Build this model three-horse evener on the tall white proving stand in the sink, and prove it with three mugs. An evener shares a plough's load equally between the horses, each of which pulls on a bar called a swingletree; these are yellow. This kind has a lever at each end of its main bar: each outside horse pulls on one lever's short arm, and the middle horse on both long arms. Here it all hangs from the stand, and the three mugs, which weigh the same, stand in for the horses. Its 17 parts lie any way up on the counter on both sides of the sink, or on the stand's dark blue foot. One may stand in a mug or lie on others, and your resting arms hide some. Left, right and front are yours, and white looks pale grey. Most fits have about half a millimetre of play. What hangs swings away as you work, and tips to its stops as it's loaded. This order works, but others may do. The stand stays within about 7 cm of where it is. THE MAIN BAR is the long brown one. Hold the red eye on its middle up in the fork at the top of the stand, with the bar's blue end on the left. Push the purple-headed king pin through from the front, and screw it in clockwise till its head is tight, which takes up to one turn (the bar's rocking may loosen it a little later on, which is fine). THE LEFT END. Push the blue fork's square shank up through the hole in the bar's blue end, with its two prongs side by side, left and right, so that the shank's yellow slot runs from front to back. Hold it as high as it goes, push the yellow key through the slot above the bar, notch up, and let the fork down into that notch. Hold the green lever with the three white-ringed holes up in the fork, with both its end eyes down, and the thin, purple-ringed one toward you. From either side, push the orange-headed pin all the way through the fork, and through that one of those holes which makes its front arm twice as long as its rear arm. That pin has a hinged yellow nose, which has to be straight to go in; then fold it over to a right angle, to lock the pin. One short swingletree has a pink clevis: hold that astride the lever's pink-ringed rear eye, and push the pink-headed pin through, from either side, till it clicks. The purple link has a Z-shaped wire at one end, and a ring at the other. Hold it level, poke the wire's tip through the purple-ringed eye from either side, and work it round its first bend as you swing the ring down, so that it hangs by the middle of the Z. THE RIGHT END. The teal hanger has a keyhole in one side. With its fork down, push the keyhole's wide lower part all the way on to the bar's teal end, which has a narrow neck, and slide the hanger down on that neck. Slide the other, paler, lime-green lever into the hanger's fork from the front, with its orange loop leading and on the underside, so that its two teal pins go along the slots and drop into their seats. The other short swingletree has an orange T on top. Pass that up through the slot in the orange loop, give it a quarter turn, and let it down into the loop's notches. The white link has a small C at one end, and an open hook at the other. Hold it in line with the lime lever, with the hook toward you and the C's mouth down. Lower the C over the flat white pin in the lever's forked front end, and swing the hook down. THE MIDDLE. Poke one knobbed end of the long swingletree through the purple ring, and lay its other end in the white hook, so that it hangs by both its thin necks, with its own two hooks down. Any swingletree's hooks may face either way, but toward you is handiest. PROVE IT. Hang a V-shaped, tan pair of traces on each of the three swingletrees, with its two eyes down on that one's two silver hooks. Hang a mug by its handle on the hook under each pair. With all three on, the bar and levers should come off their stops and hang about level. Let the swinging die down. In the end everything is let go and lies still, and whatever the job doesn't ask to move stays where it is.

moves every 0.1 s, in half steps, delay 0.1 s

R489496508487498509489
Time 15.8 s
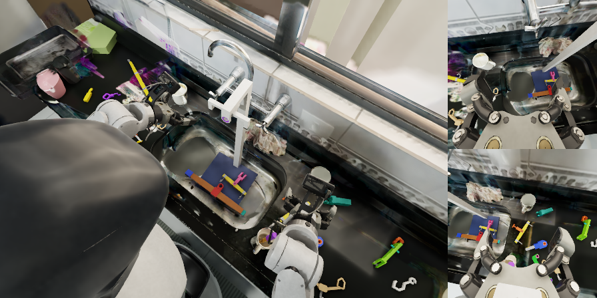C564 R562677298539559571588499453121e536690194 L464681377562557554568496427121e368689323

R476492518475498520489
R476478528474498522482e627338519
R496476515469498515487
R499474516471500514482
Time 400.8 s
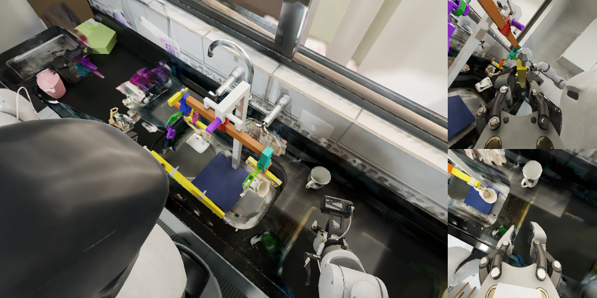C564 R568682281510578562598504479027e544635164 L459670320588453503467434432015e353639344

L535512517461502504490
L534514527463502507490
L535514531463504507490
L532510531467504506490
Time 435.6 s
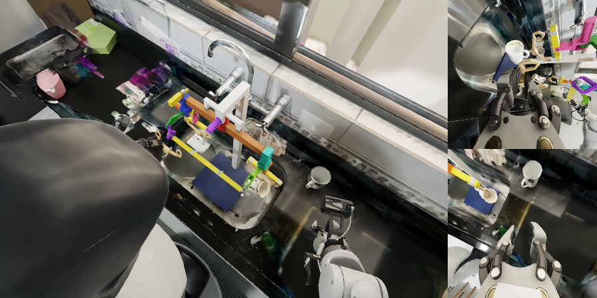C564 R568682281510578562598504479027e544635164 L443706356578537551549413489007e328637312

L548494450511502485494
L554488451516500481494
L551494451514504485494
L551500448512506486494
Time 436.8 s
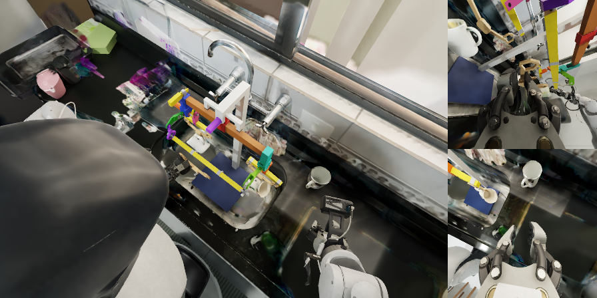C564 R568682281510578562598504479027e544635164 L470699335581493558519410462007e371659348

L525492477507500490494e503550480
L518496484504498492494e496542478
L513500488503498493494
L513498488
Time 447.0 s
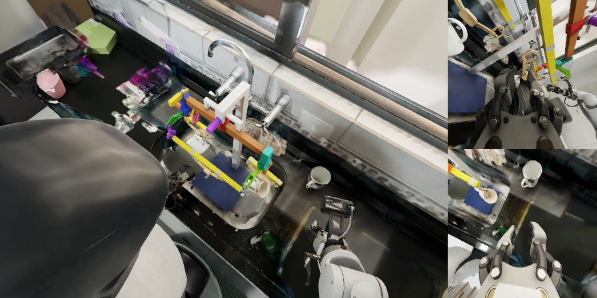C564 R568682281510578562598504479027e544635164 L474700329579479557511412454019e357679328

hold
hold
hold
hold
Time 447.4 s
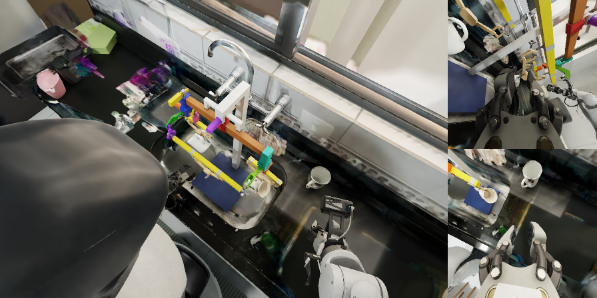C564 R568682281510578562598504479027e544635164 L474700329579479557511412454019e357679328

hold
hold
hold
hold
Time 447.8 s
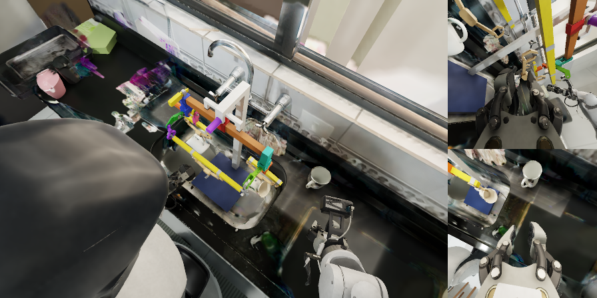C564 R568682281510578562598504479027e544635164 L474700329579479557511412454019e357679328

hold
hold
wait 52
R514514522502500499500 L482496523506502508500
R527528544504500499500 L467492546513506515500
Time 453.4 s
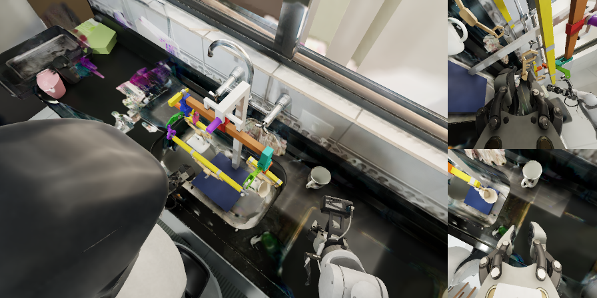C564 R569682282511578562598503479027e545637165 L473700330580480557511412453019e356677328

R527536557505500504500 L459488562518506519500
R513524538 L475490540511502512500
R514522539505498504500 L477490539511502512500
R528528549 L470490547512506516500
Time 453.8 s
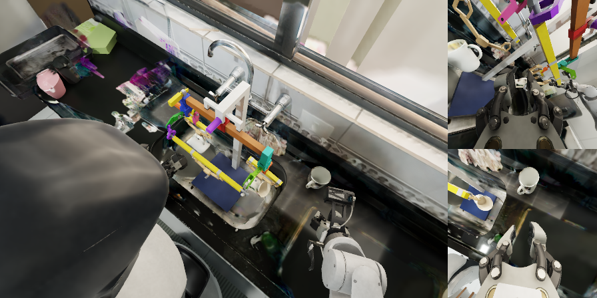C564 R574687290511576564598504479027e549649172 L467698339584484552518419445019e349664332

R529536558504498502500 L460488564517506520500
R513520542505498504500 L475490540511502512500
R515520538 L477490536510502510500
R526526550504498502500 L473488542510506517500
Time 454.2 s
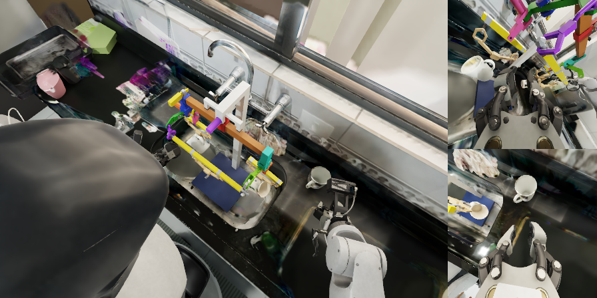C564 R580693299510575565598505480027e551658181 L461697348587489548525426438019e343651333

R529536560507498503500 L465486557514506522500
R517522540 L480486537508504511500
R517522537 L480488534508504511500
R528526549503498500500 L478488541508508519500
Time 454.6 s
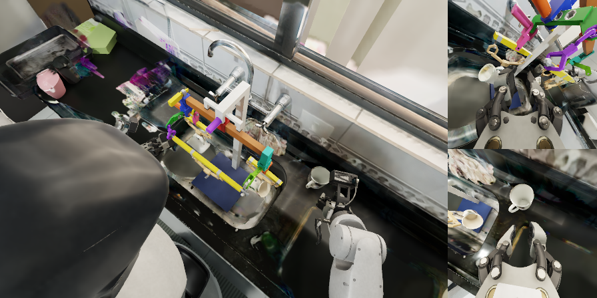C564 R585698307509573567598506481027e552665190 L455695356590496543530433432019e339639332

R529534558504498502500 L470484554511506522500
R515520538 L481486536507504513500
R517520540504500502500 L485488531505504514500
R526526550 L481488536507506520500
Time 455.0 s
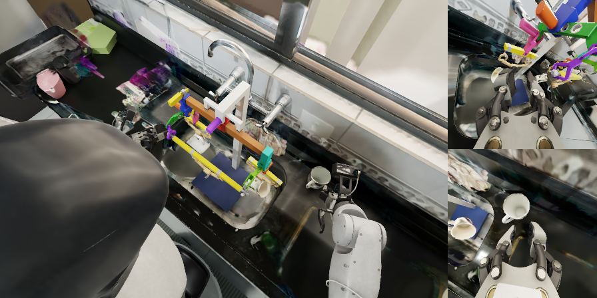C564 R590704316508572569598507482027e552669199 L451694363592506539534440428019e337629329

R529536558504498502500 L477482546508508521500
R515520538e493518545 L485486531505504514500
R503506515e494512519 L483486535508504519500
R499498506 L478488541507510530500
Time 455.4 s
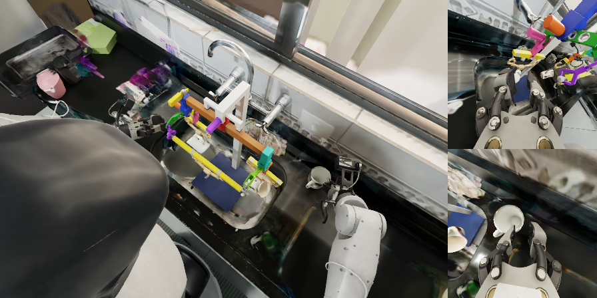C564 R595709324507571570598508483027e552672208 L447692369592517534538448424019e335622325

L474480549510510535500e500450480
L477480544512510533500e504456485
L481488531510510535500
L483488527509508536500
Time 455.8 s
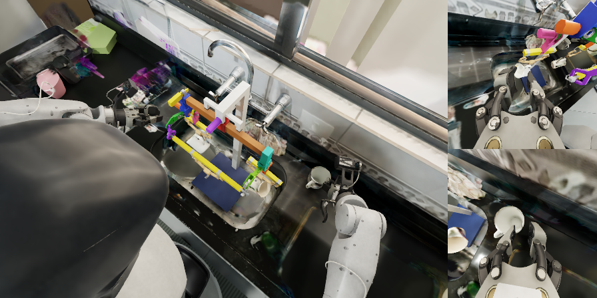C564 R595709324507571571598508483027e551673208 L442690377588539528543462418019e335614322

L486488525509508536500
L487486527510508535500
L494488519507504520500
L496488515505504516500
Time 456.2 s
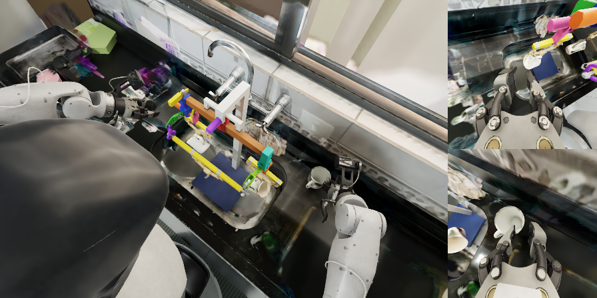C564 R595709324507571571598508483027e551673208 L438689381577558526545478414019e336611320

L491496514504506522500
L495492516507506520500
L498496511504502509500
L499496508501502509500
